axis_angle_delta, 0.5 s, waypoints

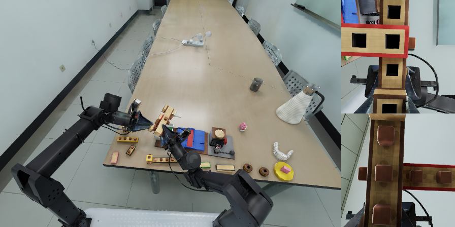R 334 -34 280, 72 59 36, 15 37 -91, 31. L 335 21 303, 4 -93 -37, -17 -37 91, 31. Camera -64 -69 820, 67 0 -74, 2 -100 2

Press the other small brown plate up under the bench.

right position: -0.1 0.1 0.2; rotation: 0.16 -0.47 0.87 0.7; gripper: 0.0
left position: -0.1 -0.4 0.1; rotation: -0.29 0.90 -0.34 0.7; gripper: 0.0
